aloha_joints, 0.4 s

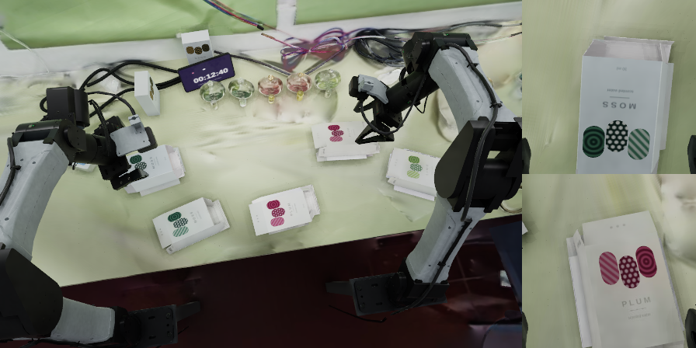R joints -10 124 106 -84 -34 -84, 386 -280 110, -8 58 -81, 93 -24 -26, 98. L joints -1 101 78 -53 18 72, 374 252 112, 22 -32 -92, -95 -29 -13, 98. Camera 62 3 809, 31 -4 -95, -14 -99 0
[-0.020, 1.760, 1.360, -0.928, 0.318, 1.249, 1.00, -0.166, 2.169, 1.854, -1.467, -0.591, -1.467, 1.00]

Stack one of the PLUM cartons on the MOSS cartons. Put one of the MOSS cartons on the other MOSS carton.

[-0.028, 1.783, 1.359, -0.906, 0.355, 1.315, 1.00, -0.136, 2.277, 1.974, -1.535, -0.627, -1.594, 1.00]
